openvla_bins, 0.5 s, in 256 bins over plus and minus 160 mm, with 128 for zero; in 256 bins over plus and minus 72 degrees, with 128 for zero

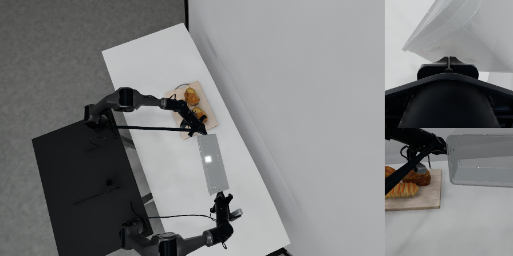R 146 337 982, 6 -47 88, 61 -68 -40, 0. L 71 35 1045, 62 66 42, -58 75 -32, 0. Camera 1183, 0 -22 -98

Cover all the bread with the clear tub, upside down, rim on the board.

90 81 107 137 149 93 0 81 80 107 161 156 151 0
